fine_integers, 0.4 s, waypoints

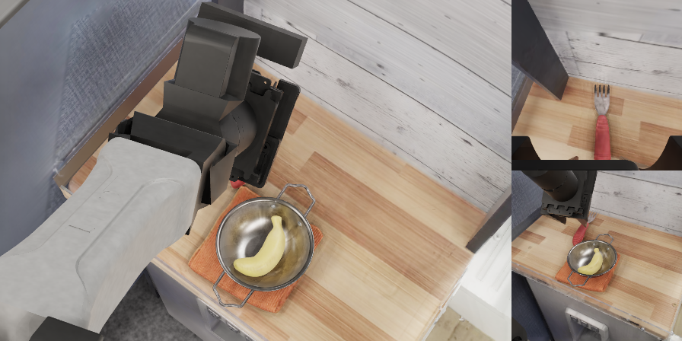R 315 96 54, 61 14 -78, 22 -97 0, 46. Camera 68 -111 763, 31 23 -92, 60 -80 0
31515,9610,5420,-28727,-3253,-10167,4633

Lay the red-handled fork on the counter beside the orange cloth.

33474,9701,1723,-28904,-3281,-9759,4583
